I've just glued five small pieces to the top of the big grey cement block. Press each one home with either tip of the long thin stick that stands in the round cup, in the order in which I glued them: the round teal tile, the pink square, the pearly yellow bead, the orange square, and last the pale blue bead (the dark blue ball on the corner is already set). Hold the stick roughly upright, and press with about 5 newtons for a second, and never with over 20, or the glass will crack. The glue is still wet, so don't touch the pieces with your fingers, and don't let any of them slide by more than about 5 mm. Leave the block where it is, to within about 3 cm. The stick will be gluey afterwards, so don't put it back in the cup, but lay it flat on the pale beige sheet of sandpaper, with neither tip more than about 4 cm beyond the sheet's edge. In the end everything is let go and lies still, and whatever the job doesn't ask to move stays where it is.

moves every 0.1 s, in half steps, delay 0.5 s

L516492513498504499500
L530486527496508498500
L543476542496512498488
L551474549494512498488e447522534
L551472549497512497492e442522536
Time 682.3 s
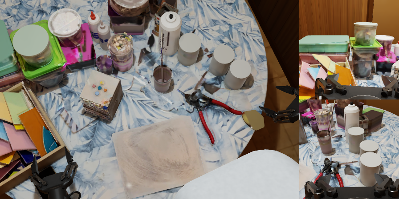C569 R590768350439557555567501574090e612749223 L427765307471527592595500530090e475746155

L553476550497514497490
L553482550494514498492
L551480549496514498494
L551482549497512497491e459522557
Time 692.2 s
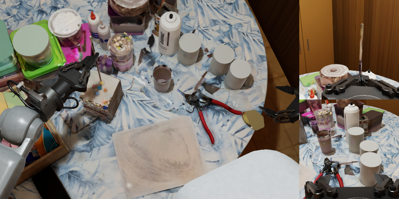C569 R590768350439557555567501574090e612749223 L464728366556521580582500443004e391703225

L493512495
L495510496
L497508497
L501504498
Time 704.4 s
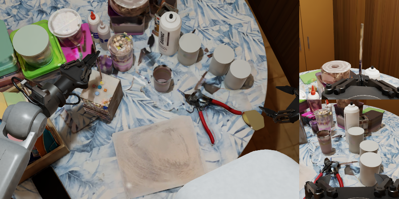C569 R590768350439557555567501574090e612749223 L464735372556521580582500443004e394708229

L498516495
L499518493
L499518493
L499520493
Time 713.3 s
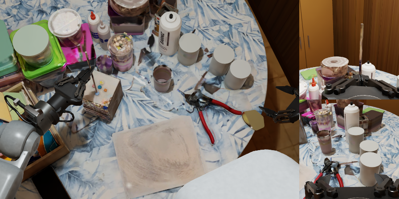C569 R590768350439557555567501574090e612749223 L461737360556521580582500443004e392707218

L498516495
L498516495
L500516496
L499516497
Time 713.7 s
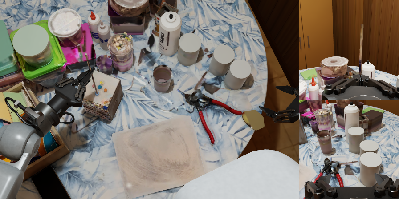C569 R590768350439557555567501574090e612749223 L461738360556520580582500443004e392707217

L499516497
L499516497
L499516497
L499514497
L499514497
L499514497
L499514497
L499514497
L499514497
L499514497
L499514497
L498502504
L497490512
L496472524
L495454533
L500448520497494497496
L506454500490490494496
L522466483477482488496
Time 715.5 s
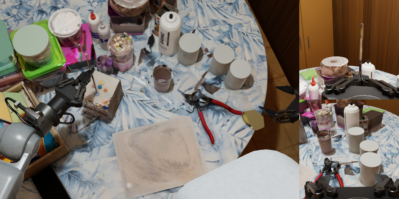C569 R590768350439557555567501574090e612749223 L461738360556521580582500443004e392707217

L529468477468474484496
L549474460461470484496
L556480449458468482496
L571492438456468480496
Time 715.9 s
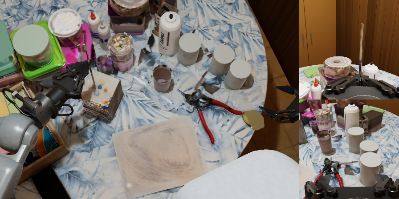C569 R590768350439557555567501574090e612749223 L460734363554525581584496446004e392706220

L570504436456466482496
L577520430454468481496
L573528433456466480496
L568546435454466481496
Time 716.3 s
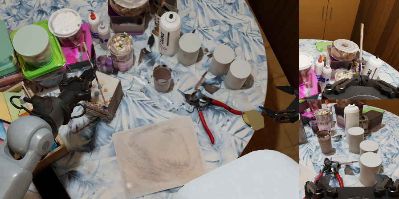C569 R590768350439557555567501574090e612749223 L464733357538544581592473471004e392706221

L568560435452466480496
L563574442454464481496
L559590442452462480496e533520551
L550604447450464479496e530520536
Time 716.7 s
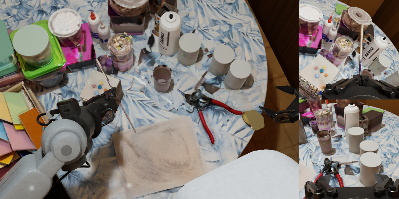C569 R590768350439557555567501574090e612749223 L477739343525568569589456510004e395710231

L539608458453464483496
L532618465453464483496
L529622467453466483496
L517626479464472487496
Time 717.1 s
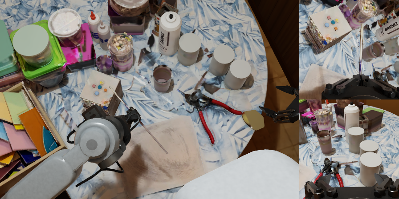C569 R590768350439557555567501574090e612749223 L490755329520586547574455549004e403716244

L516628487476480490496
L509614489487488495496
L505598493
L502570501
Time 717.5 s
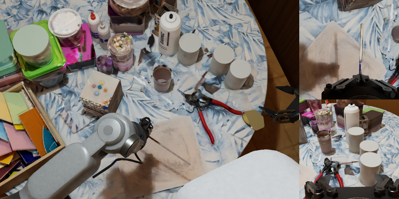C569 R590768350439557555567501574090e612749223 L499779319524595520553470579004e410724248

L501552503e519528486
L500528506e515522489
L502516505
L500502511
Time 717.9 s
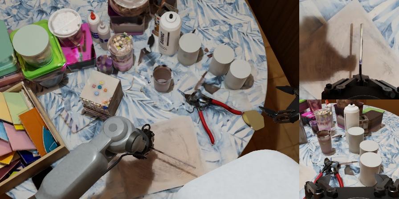C569 R590768350439557555567501574090e612749223 L502804315528596509542479589004e416734245

L501496509
L501494509
L501494509
L499494508
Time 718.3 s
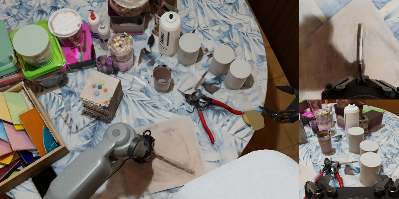C569 R590768350439557555567501574090e612749223 L502814314527596508542480589004e419738242

L498496506
L498496504
hold
hold
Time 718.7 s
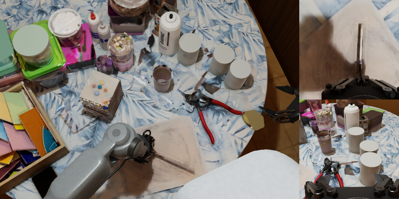C569 R590768350439557555567501574090e612749223 L502815314528596509541480589004e419739242

hold
L500498500500500500520
L500498500500500500520
L498490499500500500515
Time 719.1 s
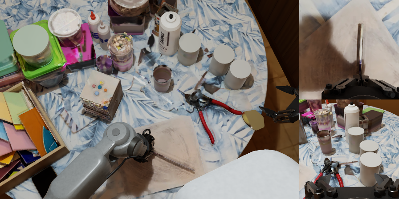C569 R590768350439557555567501574090e612749223 L502814315528596509541480589004e419739242

L498482499
L494454500
L491432496
L491424501
L492428499
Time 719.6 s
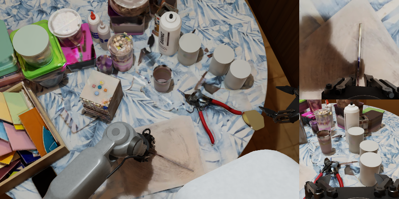C569 R590768350439557555567501574090e612749223 L502814315528596509541479589020e419738242

L496458498
L499486502
hold
hold
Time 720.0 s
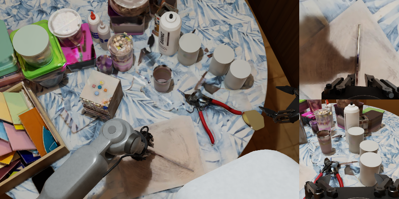C569 R590768350439557555567501574090e612749223 L500804315528596509541480589022e417736243

hold
hold
hold
hold
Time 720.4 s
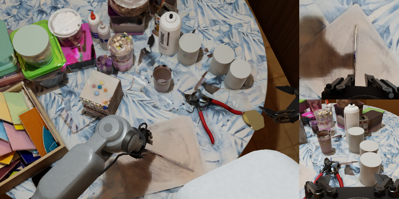C569 R590768350439557555567501574090e612749223 L500796315528596510541479589022e415733244

hold
hold
hold
hold
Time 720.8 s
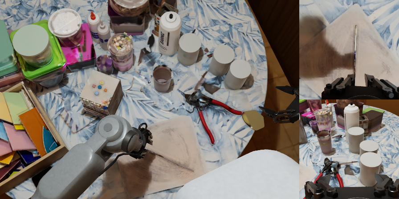C569 R590768350439557555567501574090e612749223 L500797315528596510541479589022e415733244

hold
hold
hold
hold
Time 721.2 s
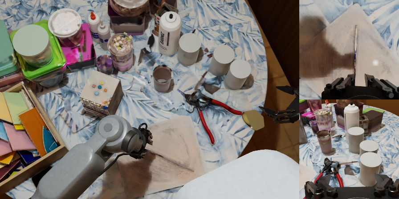C569 R590768350439557555567501574090e612749223 L500797315528596509541479589022e415733244

hold
hold
hold
hold
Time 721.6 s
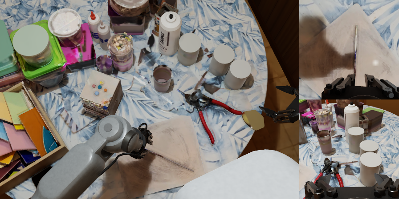C569 R590768350439557555567501574090e612749223 L500797315528596509541479589022e415733244

done
